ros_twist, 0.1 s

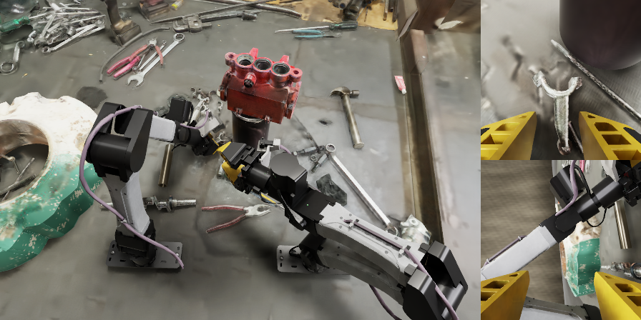R 190 14 231, 55 82 -15, -10 -11 -99, 57. L 384 77 18, 35 -56 -75, -84 -54 1, 37. Camera -183 -32 854, 51 1 -86, 3 -100 0

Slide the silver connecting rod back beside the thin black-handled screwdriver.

right_twist: {linear: {x: 0.000, y: 0.000, z: 0.000}, angular: {x: 0.00, y: 0.00, z: 0.00}}
right_gripper: {position: 0.058}
left_twist: {linear: {x: -0.005, y: -0.006, z: 0.001}, angular: {x: 0.00, y: 0.00, z: 0.00}}
left_gripper: {position: 0.005}
